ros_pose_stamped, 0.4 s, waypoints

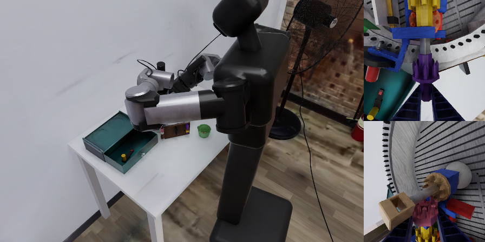R 410 -93 129, 65 28 -71, -65 -28 -71, 36. L 347 67 125, 6 -11 -99, -92 -38 -1, 17. Camera -151 858 1044, 31 -65 -70, -90 -44 1
right_pose: {position: {x: 0.4096, y: -0.0928, z: 0.1285}, orientation: {x: -0.772, y: 0.508, z: -0.210, w: 0.319}}
right_gripper: {position: 0.0357}
left_pose: {position: {x: 0.3473, y: 0.0669, z: 0.1250}, orientation: {x: 0.829, y: -0.555, z: 0.056, w: 0.032}}
left_gripper: {position: 0.0169}

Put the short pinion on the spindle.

right_pose: {position: {x: 0.4105, y: -0.0908, z: 0.1239}, orientation: {x: -0.771, y: 0.508, z: -0.211, w: 0.320}}
right_gripper: {position: 0.0000}
left_pose: {position: {x: 0.3473, y: 0.0671, z: 0.1250}, orientation: {x: 0.829, y: -0.555, z: 0.056, w: 0.032}}
left_gripper: {position: 0.0000}
